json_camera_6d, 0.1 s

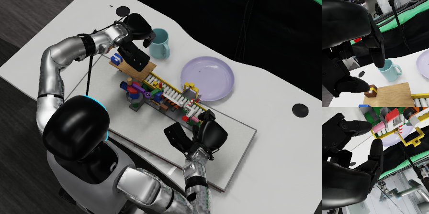R 118 48 1410, -26 -28 93, 49 -86 -13, 18, tips -9 71 130, -7 99 128, -48 45 62. L -72 -192 1438, -12 33 94, -89 38 -24, 36, tips 5 -66 132, 5 -107 131, -40 -46 63. Camera 1383, 0 -50 -86
{"right": {"position": [0.118, 0.048, 1.410], "rotation": [-0.835, -0.419, -0.356, 0.487, -0.865, -0.125], "gripper": 0.018, "thumb": [-0.009, 0.071, 0.130], "index": [-0.007, 0.099, 0.128], "middle": [-0.048, 0.045, 0.062]}, "left": {"position": [-0.072, -0.192, 1.438], "rotation": [0.433, 0.866, -0.252, -0.894, 0.376, -0.244], "gripper": 0.036, "thumb": [0.005, -0.066, 0.132], "index": [0.005, -0.107, 0.131], "middle": [-0.040, -0.046, 0.063]}}

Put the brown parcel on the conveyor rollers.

{"right": {"position": [0.118, 0.048, 1.410], "rotation": [-0.836, -0.419, -0.355, 0.486, -0.865, -0.125], "gripper": 0.024, "thumb": [-0.009, 0.072, 0.130], "index": [-0.007, 0.098, 0.128], "middle": [-0.048, 0.045, 0.062]}, "left": {"position": [-0.090, -0.206, 1.465], "rotation": [0.553, 0.804, -0.218, -0.822, 0.485, -0.299], "gripper": 0.044, "thumb": [0.005, -0.065, 0.132], "index": [0.005, -0.107, 0.131], "middle": [-0.040, -0.046, 0.063]}}
